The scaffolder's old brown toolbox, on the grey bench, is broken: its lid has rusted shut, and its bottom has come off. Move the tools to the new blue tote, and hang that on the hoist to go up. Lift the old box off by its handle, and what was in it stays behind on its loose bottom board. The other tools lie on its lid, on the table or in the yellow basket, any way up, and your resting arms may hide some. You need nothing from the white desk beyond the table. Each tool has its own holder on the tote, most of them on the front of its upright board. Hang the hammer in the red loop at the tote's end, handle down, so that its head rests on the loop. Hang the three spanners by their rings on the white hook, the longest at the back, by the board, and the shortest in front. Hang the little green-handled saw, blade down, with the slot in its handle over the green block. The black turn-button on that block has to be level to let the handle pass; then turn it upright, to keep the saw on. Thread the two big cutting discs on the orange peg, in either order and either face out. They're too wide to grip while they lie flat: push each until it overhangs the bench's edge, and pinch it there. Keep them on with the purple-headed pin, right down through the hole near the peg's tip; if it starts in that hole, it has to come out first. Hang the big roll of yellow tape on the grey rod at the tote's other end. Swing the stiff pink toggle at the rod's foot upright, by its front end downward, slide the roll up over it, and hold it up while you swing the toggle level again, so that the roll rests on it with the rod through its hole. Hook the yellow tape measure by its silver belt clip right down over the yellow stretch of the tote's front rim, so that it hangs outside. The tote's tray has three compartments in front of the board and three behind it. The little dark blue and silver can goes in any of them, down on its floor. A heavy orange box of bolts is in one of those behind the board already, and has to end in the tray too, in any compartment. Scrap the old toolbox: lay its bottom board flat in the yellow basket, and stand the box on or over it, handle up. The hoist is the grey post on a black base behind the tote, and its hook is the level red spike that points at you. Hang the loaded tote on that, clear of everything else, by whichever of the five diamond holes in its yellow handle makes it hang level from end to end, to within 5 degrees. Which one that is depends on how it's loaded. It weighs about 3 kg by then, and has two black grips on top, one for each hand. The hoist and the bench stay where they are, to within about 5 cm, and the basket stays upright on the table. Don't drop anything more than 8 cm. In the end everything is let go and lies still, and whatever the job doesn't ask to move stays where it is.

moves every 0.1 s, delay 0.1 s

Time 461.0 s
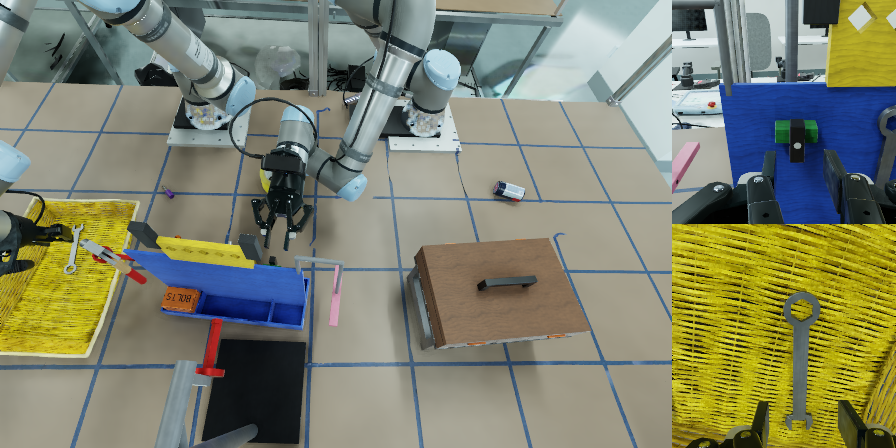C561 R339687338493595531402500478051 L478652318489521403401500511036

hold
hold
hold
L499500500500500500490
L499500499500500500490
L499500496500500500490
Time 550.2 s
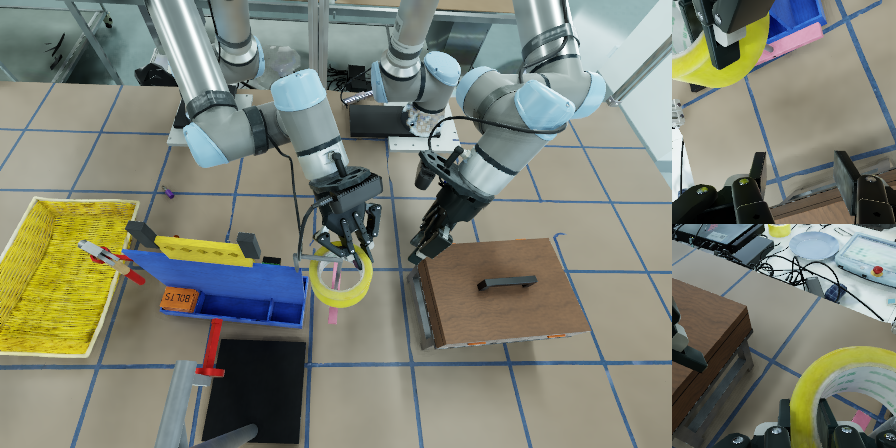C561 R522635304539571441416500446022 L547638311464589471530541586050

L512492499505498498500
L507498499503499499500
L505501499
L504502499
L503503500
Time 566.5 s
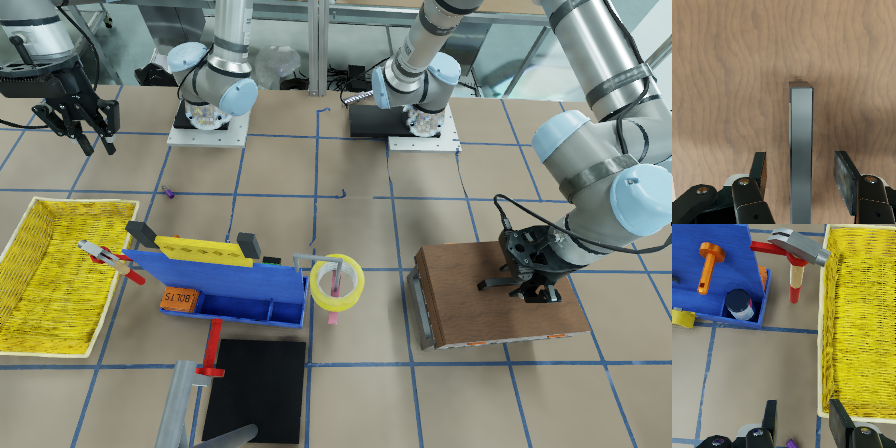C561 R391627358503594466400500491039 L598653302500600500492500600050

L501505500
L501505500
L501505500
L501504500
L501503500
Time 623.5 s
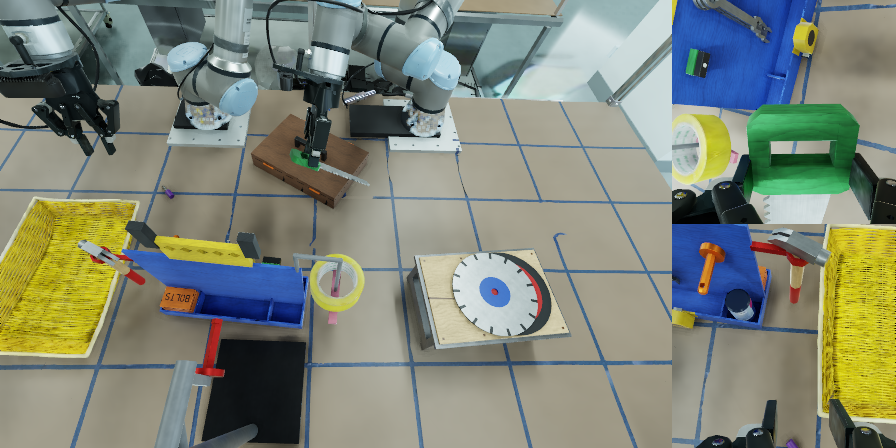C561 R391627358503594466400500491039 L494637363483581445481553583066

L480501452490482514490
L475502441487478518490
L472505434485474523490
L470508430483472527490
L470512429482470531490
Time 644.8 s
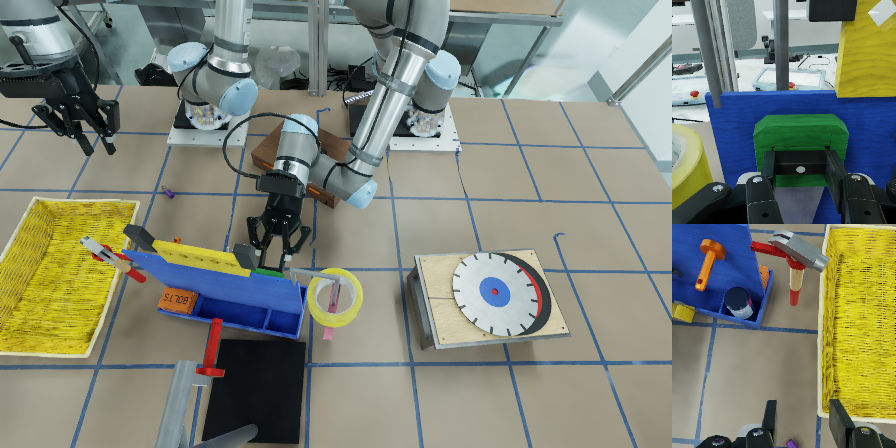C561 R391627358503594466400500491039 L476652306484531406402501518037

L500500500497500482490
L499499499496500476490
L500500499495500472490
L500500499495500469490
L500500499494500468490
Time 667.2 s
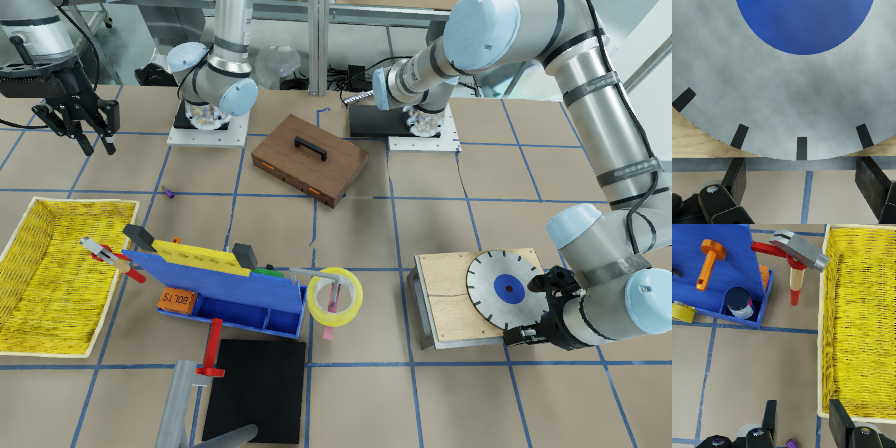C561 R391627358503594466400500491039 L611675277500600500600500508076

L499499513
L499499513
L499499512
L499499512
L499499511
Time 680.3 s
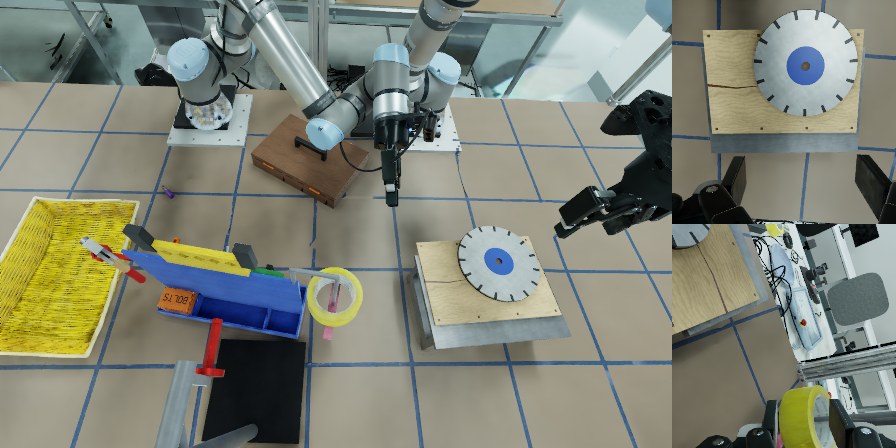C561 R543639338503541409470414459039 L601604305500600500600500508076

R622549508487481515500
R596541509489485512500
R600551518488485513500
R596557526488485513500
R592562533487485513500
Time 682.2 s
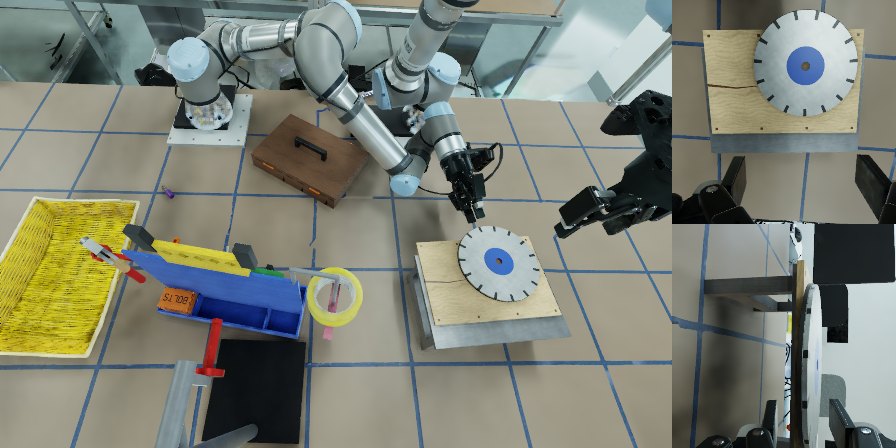C561 R600669349524522406506403478039 L601604305500600500600500508076

R503503485
R503502485
R503502486
R503501487
R502501488
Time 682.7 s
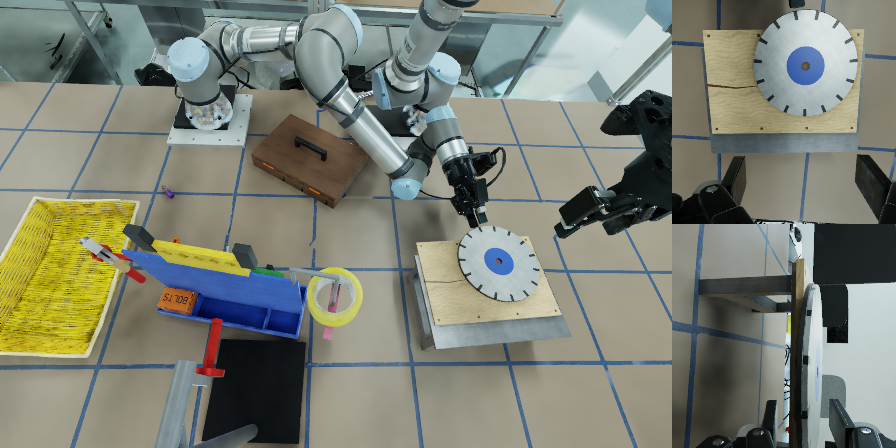C561 R601669345524522406506403478039 L601604305500600500600500508076

R502501489
R501501490
R501501491
R501501491
R501501492
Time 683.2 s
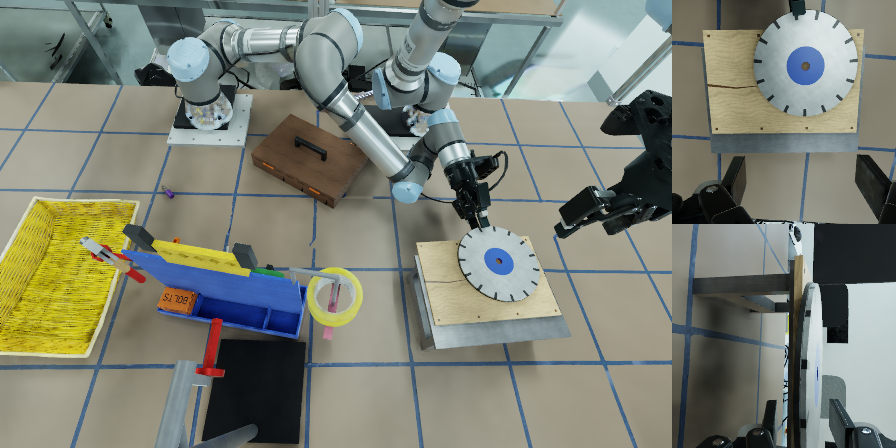C561 R602669342524522406506403478039 L601604305500600500600500508076

R501501492
R501500493
R501500493
R501500494
R501500494
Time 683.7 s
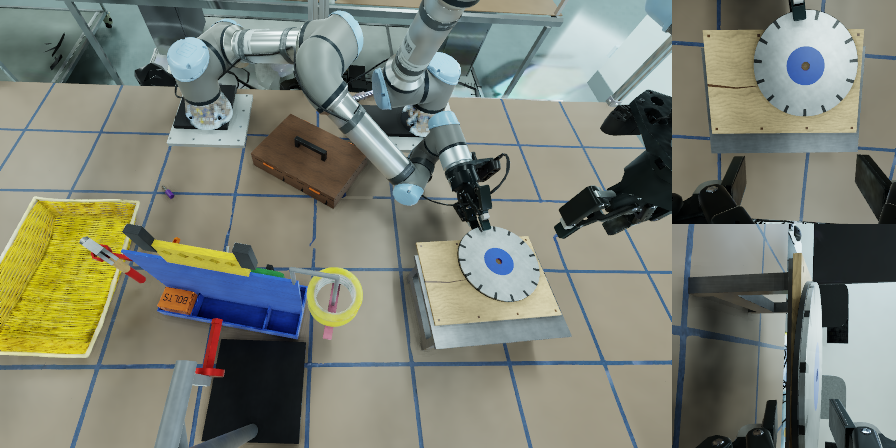C561 R603669340524522406506403478039 L601604305500600500600500508076

R501501494
R501501494
R501501494
R500501494
R500501494
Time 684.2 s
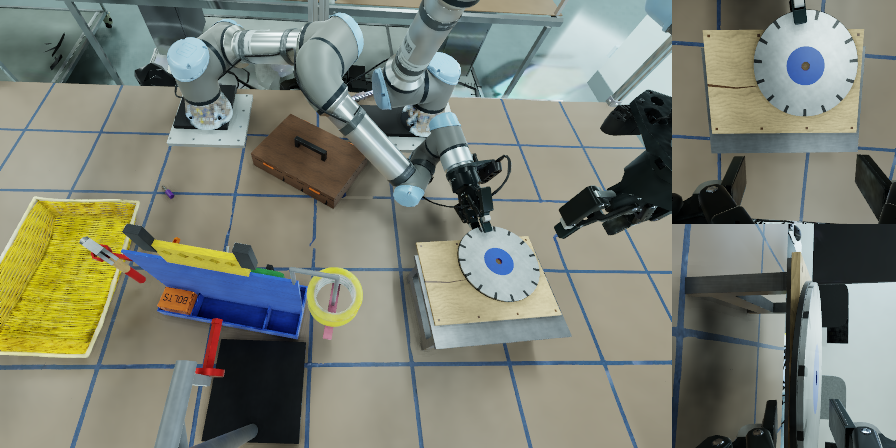C561 R603670339524522406506403478039 L601604305500600500600500508076

R500501494
R500500495
R500500496
R500500497500500500461
R500501498500500500461
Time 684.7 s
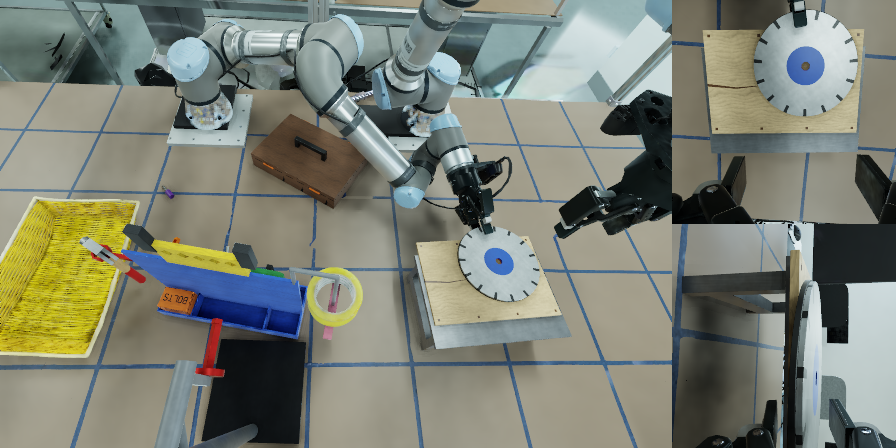C561 R603669338524522406506403478039 L601604305500600500600500508076

R500501498500500500461
R499501498
R499500499500500500473
R499500499500500500486
R499500499500500500486
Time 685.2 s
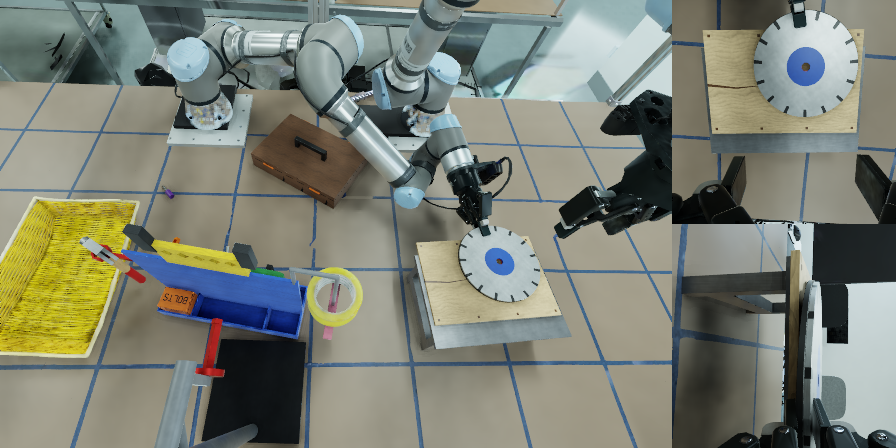C561 R603670338525522406506403478014 L601604305500600500600500508076

R499500499500500500486
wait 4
R500497499
R500494500
R499485502
R499477504
R498468506
R498462508
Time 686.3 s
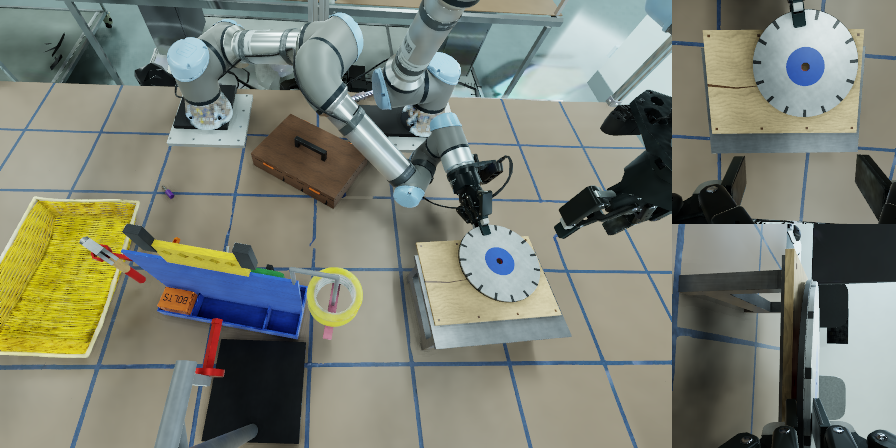C561 R603668338525522406506403478013 L601604305500600500600500508076

R498458510500500500488
R499456511500500500489
R499465509500500500491
R500474507500500499491
R500483505500500499491
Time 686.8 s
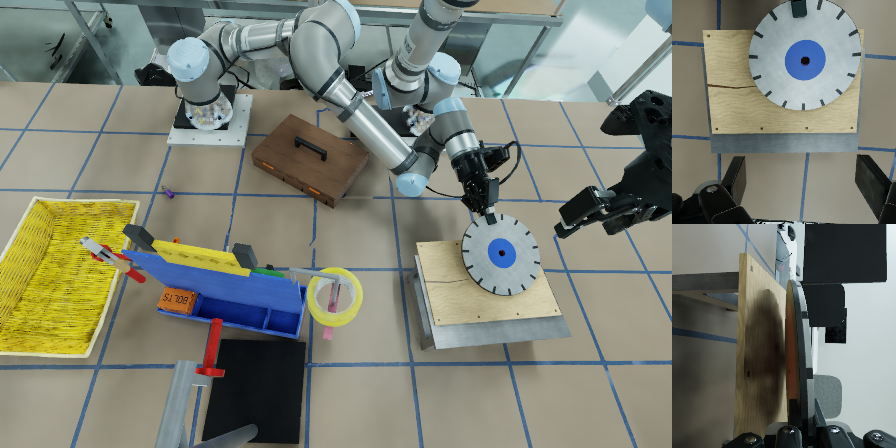C561 R602657340524523406507403478010 L601604305500600500600500508076

R500489503
R501492502
R501493502
R501494502
R501495502
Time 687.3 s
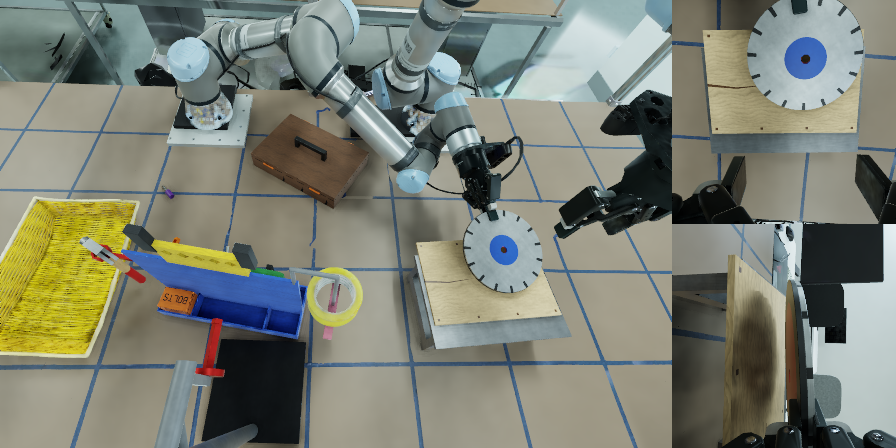C561 R602655341524523406506403478010 L601604305500600500600500508076

R499492499
R494486490502499500491
R484477477506498500491
R470468463511497501491
R451460452516497501491
R431455448521496500491
R410454451526497499491
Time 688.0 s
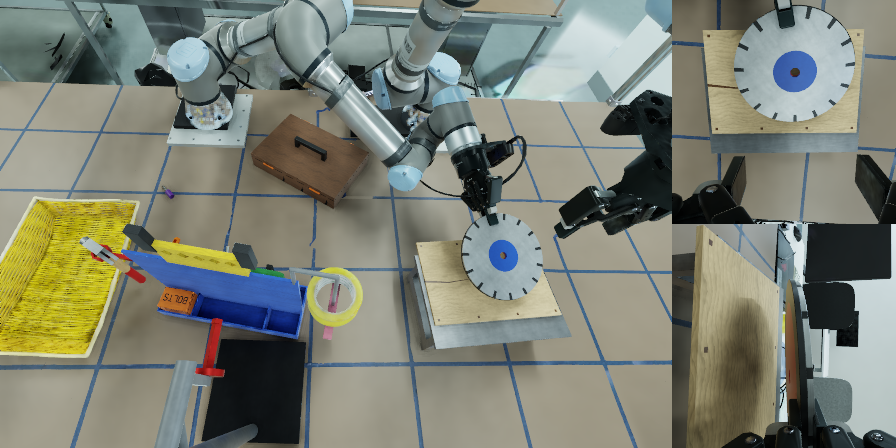C561 R596648333526531409508405470010 L601604305500600500600500508076

R389458462531498498491
R408469476525499498491
R395475492528500496491
R384483511531502494491
R369489530536504492491
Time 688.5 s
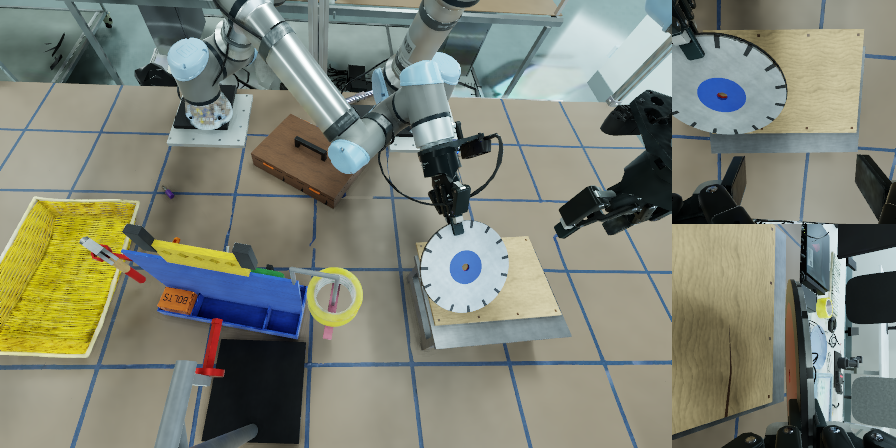C561 R567637323529554421507416445010 L601604305500600500600500508076

R394493530529504493491
R391499547532506491491
R393504561532507489491
R393509575534509488491
R417508563527507490491
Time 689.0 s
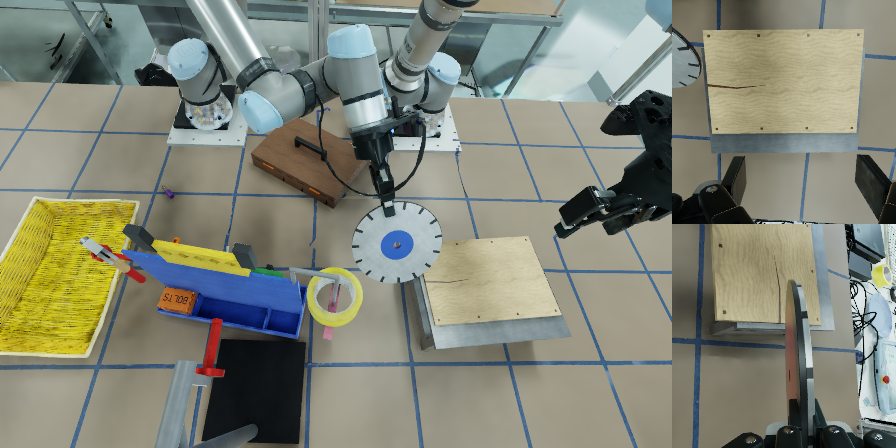C561 R533636334531575442498439421010 L601604305500600500600500508076

R425511568526508490491
R437512566523508490491
R446512562521508490491
R459510551517506492491
R473507535511504494491
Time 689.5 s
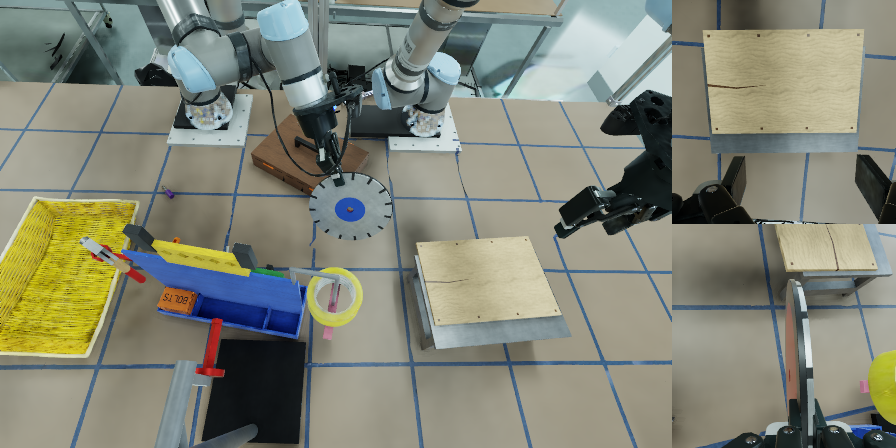C561 R511639354536584460485463408010 L601604305500600500600500508076

R485504520507503497491
R492502510503502498491
R496500504
R498499502
hold
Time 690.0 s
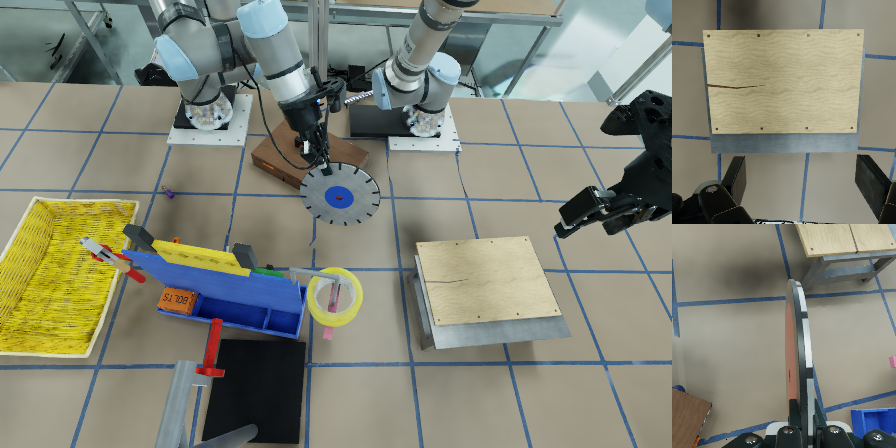C561 R505641361538586466481471406009 L601604305500600500600500508076

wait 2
R495500494501500501491
R478502480502500503491
R453504462505500506491
R423505442508500509491
R392506430512500510491
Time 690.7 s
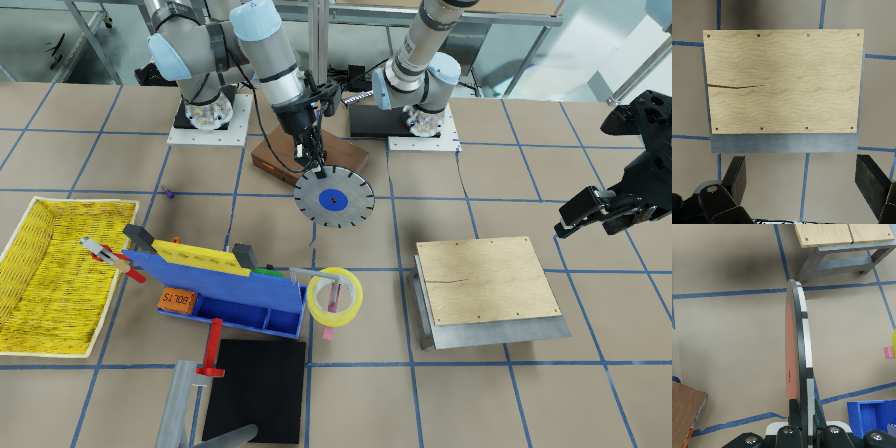C561 R500641357536587467481472406009 L601604305500600500600500508076

R407505443511500508491
R388503443513499507491
R372500449515499504491
R395499461512499503491
R381496466513500500491
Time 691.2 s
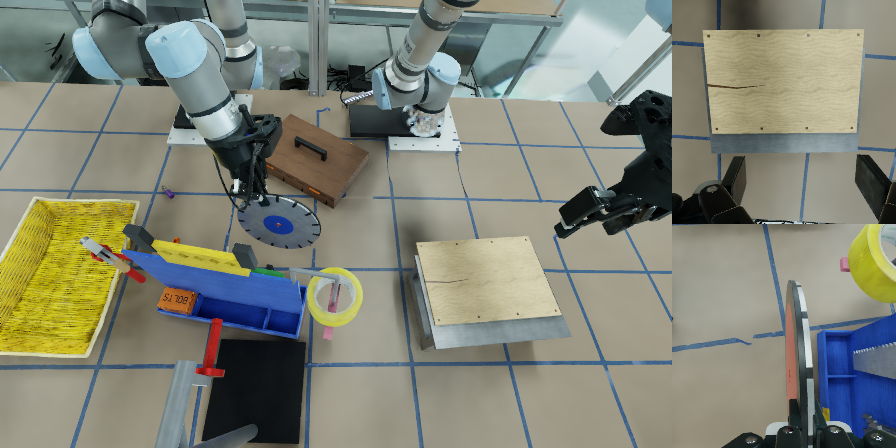C561 R469643340529593479484483403009 L601604305500600500600500508076

R377492475513500498491
R374490482513501495491
R383488489511501494491
R408489495508501494491
R439492498505500496491
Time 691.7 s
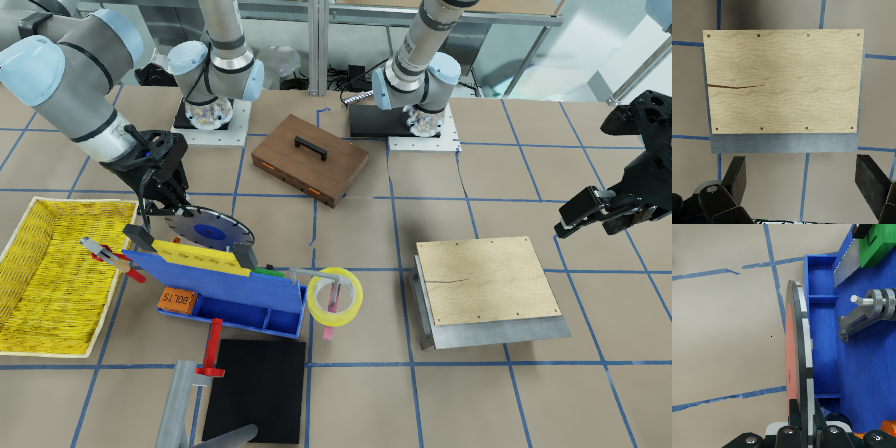C561 R433640332531595491483496402009 L601604305500600500600500508076

R464495500503500497491
R482498500
R491499500
R496500499
R498500499
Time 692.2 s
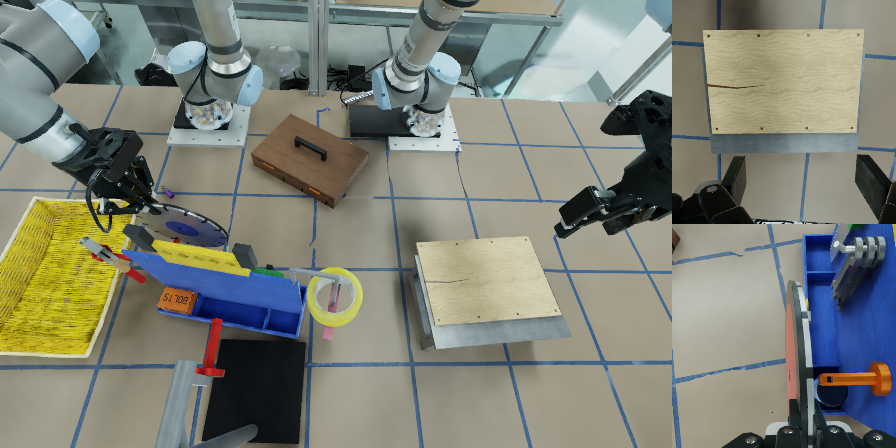C561 R421639333534594494483500402009 L601604305500600500600500508076

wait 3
R500500498
R500500497
R499501496499500500491
R499501496
R499501496498501501491
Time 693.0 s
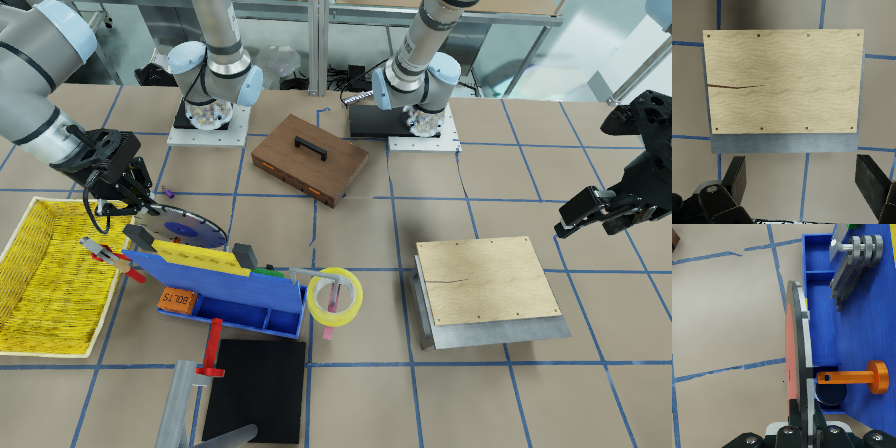C561 R420639332534594494483500402009 L601604305500600500600500508076

R499501496
R500501496
R500501497
R500501497
R500502497499500500491
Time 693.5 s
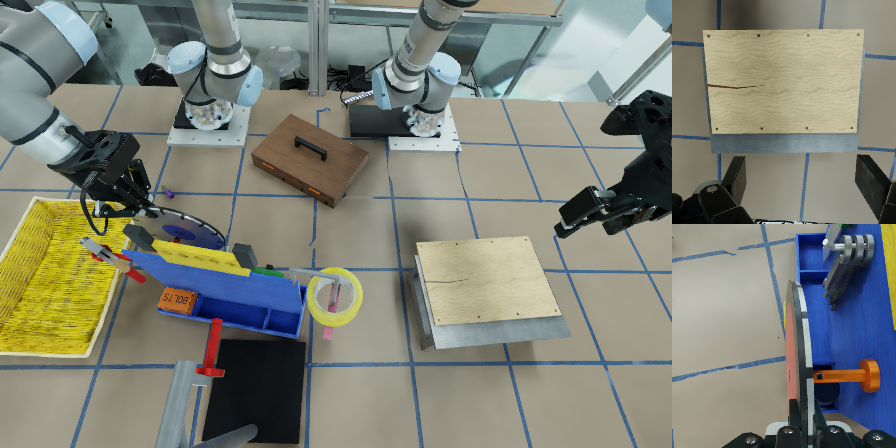C561 R420639330533594492482498402009 L601604305500600500600500508076

R500501497
R500501496498500500491
R500501496
R500501496
R500502498
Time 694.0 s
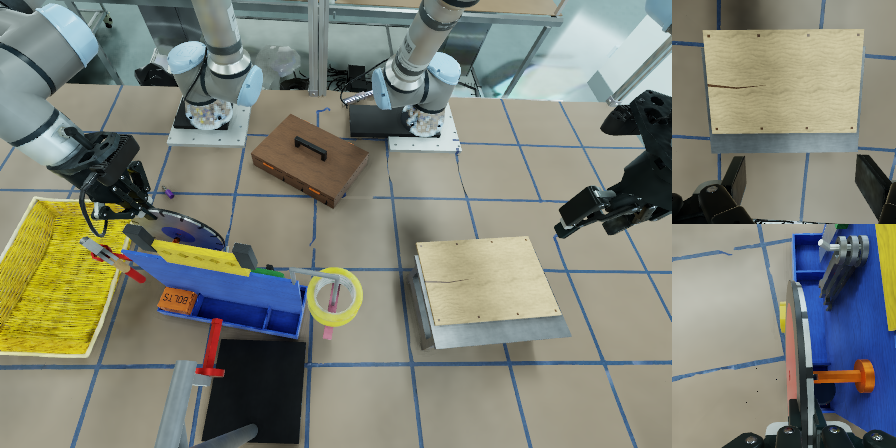C561 R420639329533594491482497402009 L601604305500600500600500508076

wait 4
R500501499
hold
R500500498
R500500497
R500499496
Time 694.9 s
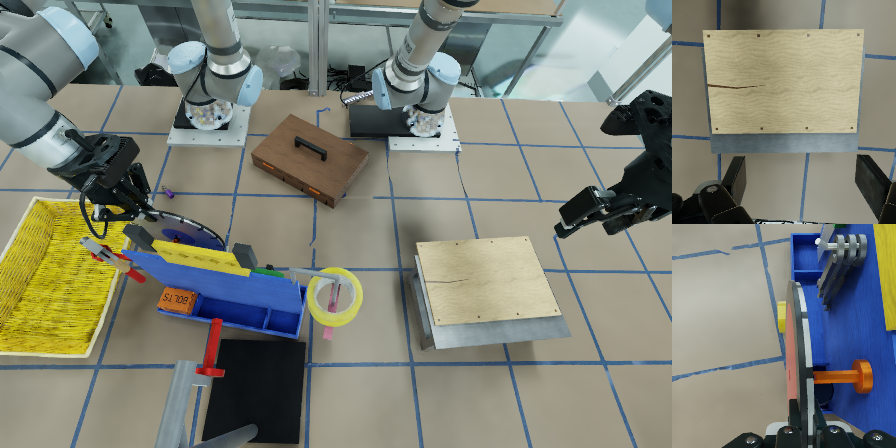C561 R420640329533594491482497402009 L601604305500600500600500508076

R500499496
R500499495
R500499496
R500499495
R500498495
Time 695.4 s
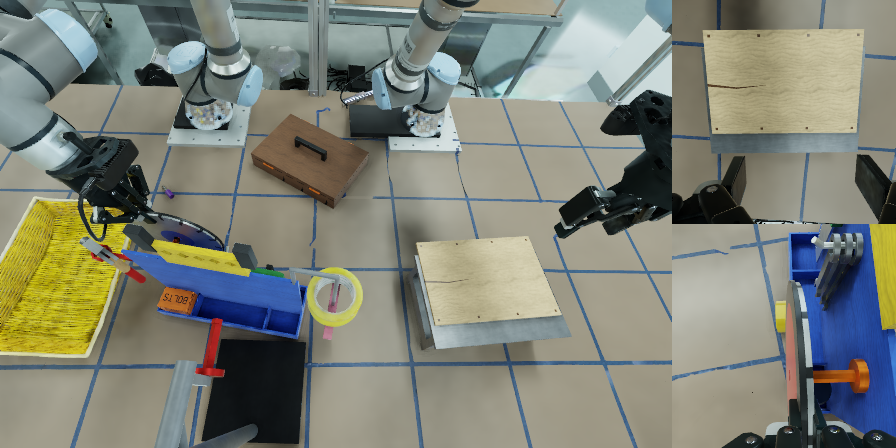C561 R419640328533594491482497402009 L601604305500600500600500508076

R500498495
R500500500
R500500500
R500500501
R500499502
R500498503
R500498503
R500498503
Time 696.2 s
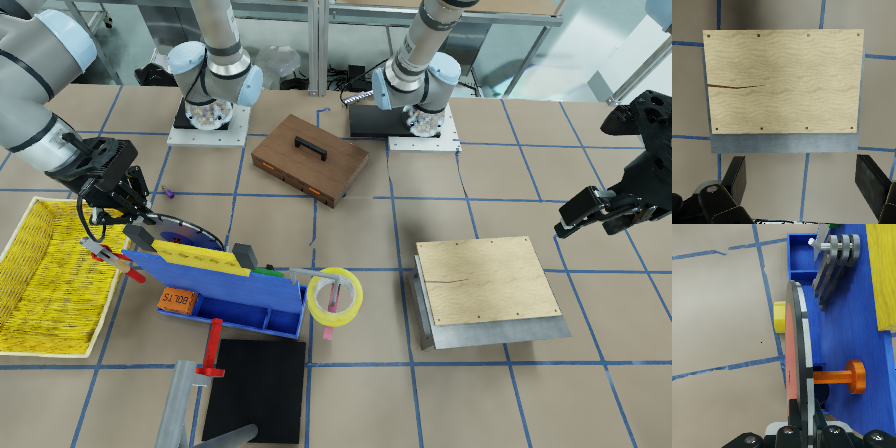C561 R419640327533594491482497402010 L601604305500600500600500508076

R500498502
R500498502
R500498501
hold
hold
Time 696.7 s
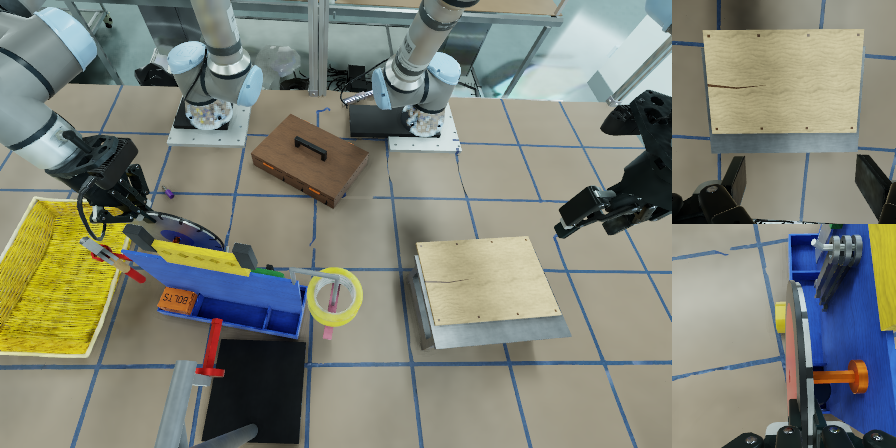C561 R419639328533594491482497402009 L601604305500600500600500508076

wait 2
R499500499
R499500498
R499500496
R499499495
R499500494
R500500495
R500501495
R500500495
R500500494
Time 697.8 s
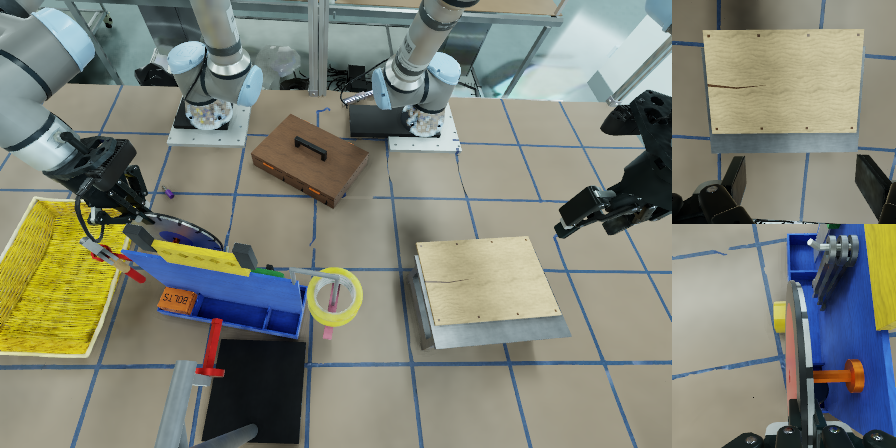C561 R419639327533594491482497402010 L601604305500600500600500508076

R500500494
R500500495
R500500495
R500501495
R500501495
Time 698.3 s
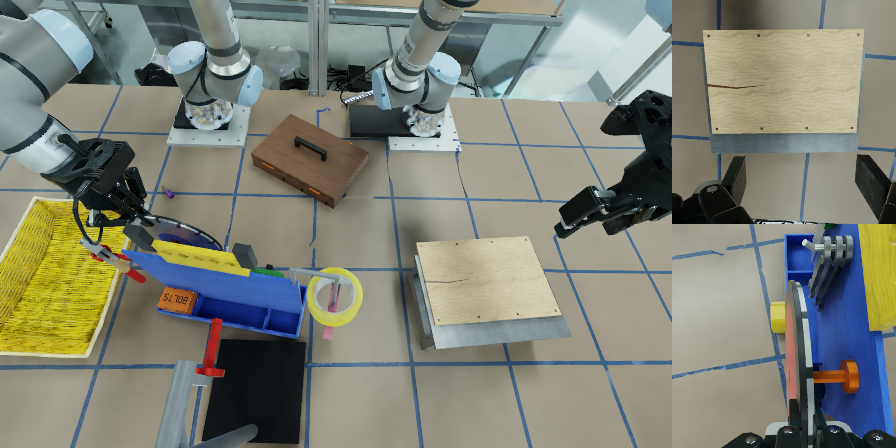C561 R419639326533594491482497402010 L601604305500600500600500508076

R500501495
R500501495
R500500496
R500500497
R500500498
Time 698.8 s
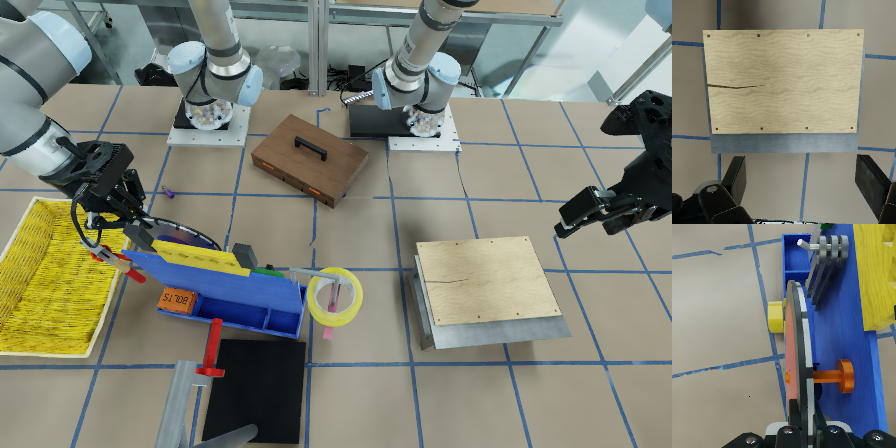C561 R419639325533594491482497402009 L601604305500600500600500508076

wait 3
R500501497
R500500495
R500500494
R499500492
R499501492
R499501493
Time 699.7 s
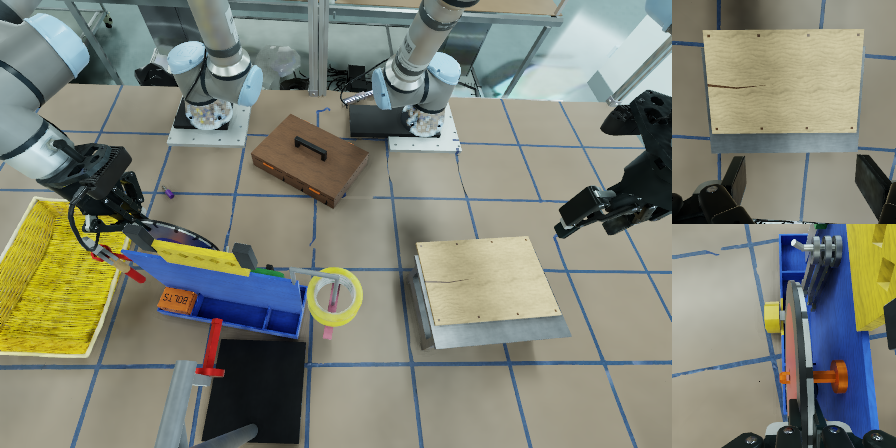C561 R418639323533594491482497402010 L601604305500600500600500508076

R499501493
R500500494
R500500494
R500500495
R500501495
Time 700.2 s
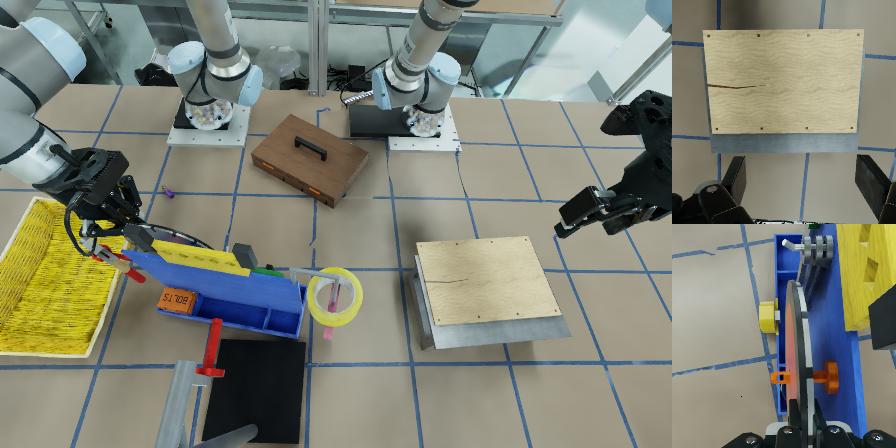C561 R418639321533594490482496402010 L601604305500600500600500508076

R500501496
R500501496
R500501497
R500501497
R500500496
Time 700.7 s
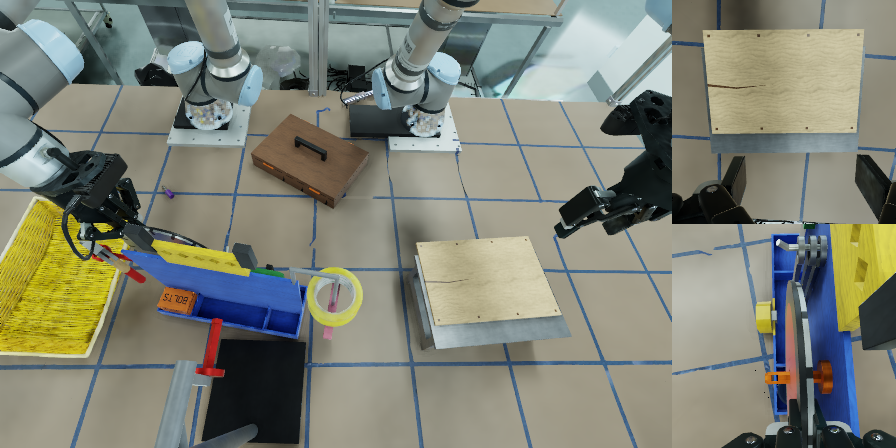C561 R418639320533594490482496402009 L601604305500600500600500508076

R500500496
R500500496
R500501496
R500501496
R500501497
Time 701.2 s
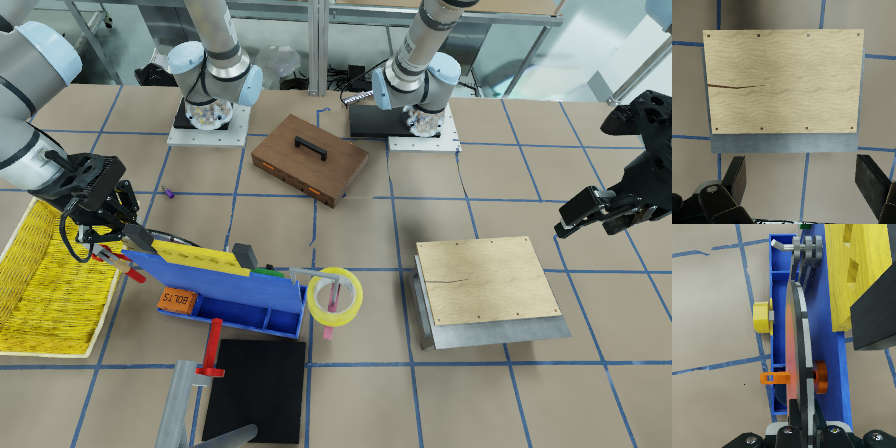C561 R418639318533594491482496402009 L601604305500600500600500508076

R500501498
hold
hold
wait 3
R500499500500500500515
R500499500500500500515
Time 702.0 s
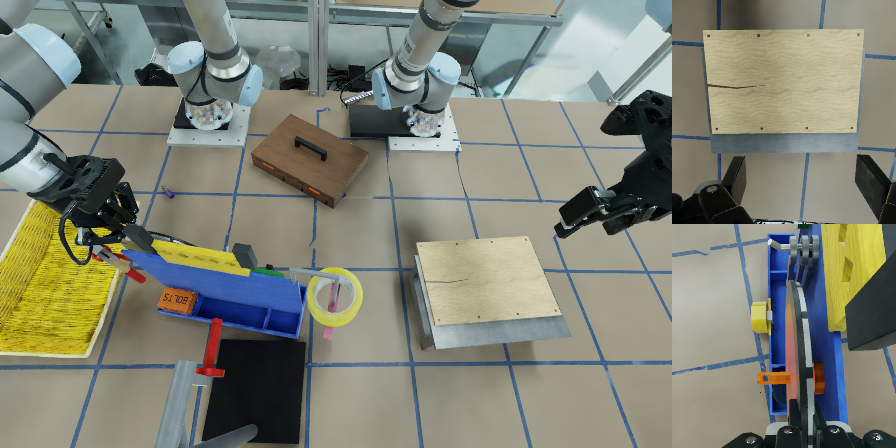C561 R418639318533594491482497402009 L601604305500600500600500508076

R499494500500500500515
R497490501500500500515
R495484502500500500508
R492479503
R487465504
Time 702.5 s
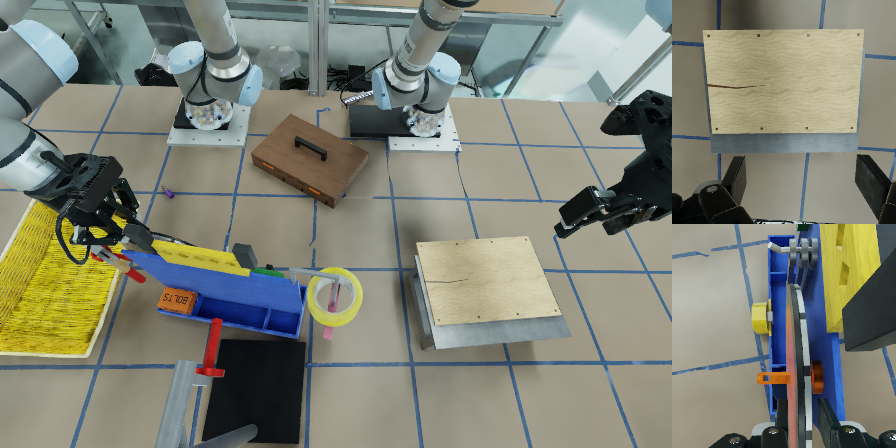C561 R417637318533594491482497402024 L601604305500600500600500508076

R482453505
R485459504
R488469504
R493481503
R496490502
